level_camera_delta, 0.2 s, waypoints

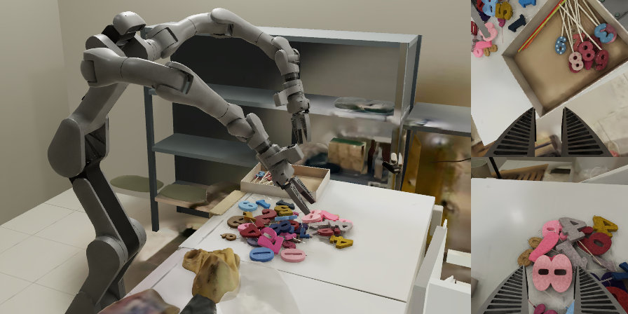R 248 778 1654, 61 77 -20, -32 1 -95, 77. L 275 672 2044, 21 91 -36, -49 41 77, 43. Camera 832, 0 34 94, 100 0 0

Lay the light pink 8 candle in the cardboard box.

R500500500500501500502 L502500504499507499501
